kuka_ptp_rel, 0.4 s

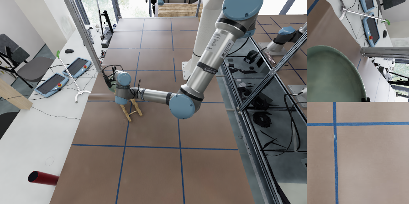R joints 93 -95 92 -92 132 -5, 427 -888 192, -5 -4 -100, -1 -100 4, 88. L joints -64 -118 -67 -184 -126 -118, 694 332 271, 44 -70 -56, 31 -46 83, 3. Camera 360 1110 1013, 4 -57 -82, -100 -3 -3

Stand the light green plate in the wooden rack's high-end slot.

L: PTP_REL {A1 0.17, A2 -0.11, A3 0.59, A4 -0.46, A5 0.17, A6 0.03}
L: GRIP(0.0)
